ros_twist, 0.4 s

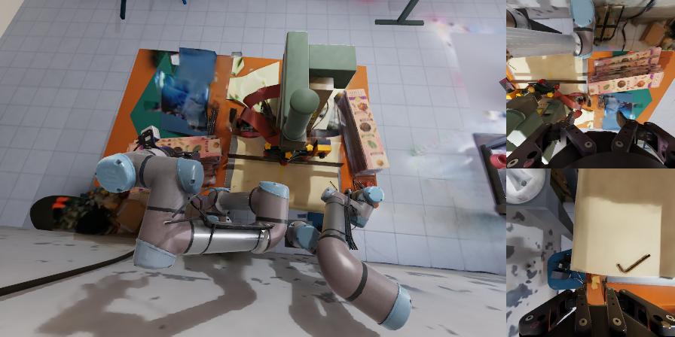R 211 -504 40, 0 0 -100, 100 5 0, 31. L 265 289 572, 50 -1 -87, 1 100 0, 87. Camera 46 -2 1182, 28 6 -96, 9 -100 -3

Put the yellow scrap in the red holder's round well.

right_twist: {linear: {x: 0.001, y: -0.001, z: -0.015}, angular: {x: 0.00, y: 0.00, z: 0.01}}
right_gripper: {position: 0.030}
left_twist: {linear: {x: 0.000, y: 0.000, z: 0.000}, angular: {x: 0.00, y: 0.00, z: 0.00}}
left_gripper: {position: 0.087}
